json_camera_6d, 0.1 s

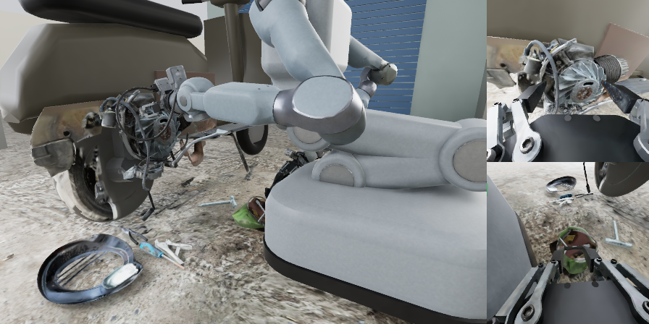R 141 92 1175, -71 68 -19, -50 -29 82, 37. L -296 -176 949, -62 -3 78, 73 -37 57, 101. Camera 551, -1 -96 -26
{"right": {"position": [0.141, 0.092, 1.175], "rotation": [-0.500, -0.675, -0.543, -0.495, -0.292, 0.818], "gripper": 0.037}, "left": {"position": [-0.296, -0.176, 0.949], "rotation": [-0.274, -0.928, -0.253, 0.734, -0.372, 0.568], "gripper": 0.101}}

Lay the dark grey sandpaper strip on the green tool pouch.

{"right": {"position": [0.079, 0.110, 1.172], "rotation": [-0.487, -0.682, -0.546, -0.492, -0.302, 0.817], "gripper": 0.026}, "left": {"position": [-0.296, -0.176, 0.949], "rotation": [-0.274, -0.928, -0.253, 0.733, -0.372, 0.569], "gripper": 0.101}}
